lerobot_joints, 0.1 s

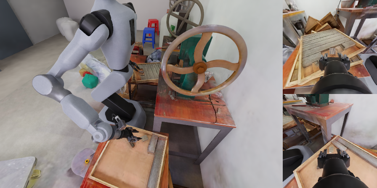R joints -99 49 42 88 11 1 -50, 277 -356 -121, 50 50 -71, 70 -71 0, 53. L joints 127 -68 -47 -64 -38 -42 31, -41 493 -162, 78 1 -62, 2 -100 0, 56. Camera 430 -747 645, -24 70 -68, 94 33 0
{"right_j1.pos": -98.7, "right_j2.pos": 48.9, "right_j3.pos": 41.9, "right_j4.pos": 88.4, "right_j5.pos": 11.3, "right_j6.pos": 1.4, "right_j7.pos": -50.0, "right_grip.pos": 59, "left_j1.pos": 126.6, "left_j2.pos": -68.2, "left_j3.pos": -46.8, "left_j4.pos": -64.1, "left_j5.pos": -38.0, "left_j6.pos": -41.7, "left_j7.pos": 30.6, "left_grip.pos": 63}

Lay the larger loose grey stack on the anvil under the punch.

{"right_j1.pos": -98.7, "right_j2.pos": 48.9, "right_j3.pos": 41.9, "right_j4.pos": 88.4, "right_j5.pos": 11.3, "right_j6.pos": 1.4, "right_j7.pos": -50.0, "right_grip.pos": 60, "left_j1.pos": 123.3, "left_j2.pos": -71.0, "left_j3.pos": -50.5, "left_j4.pos": -62.8, "left_j5.pos": -34.1, "left_j6.pos": -39.7, "left_j7.pos": 32.9, "left_grip.pos": 64}
